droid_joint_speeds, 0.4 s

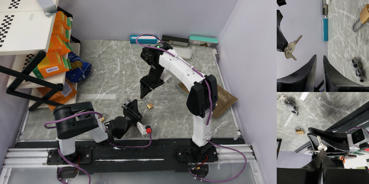R joints 34 113 107 -91 -17 83, 242 -47 173, -26 17 -95, -76 -64 10, 1. L joints -71 105 22 76 -29 84, 232 -13 110, 75 -65 -10, -11 3 -99, 13. Camera -202 26 943, 51 -5 -86, -3 -100 4

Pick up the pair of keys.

[0.01, -0.01, -0.02, 0.03, -0.01, 0.00, 1.00, -0.01, 0.00, -0.02, 0.00, -0.02, 0.00, 0.85]
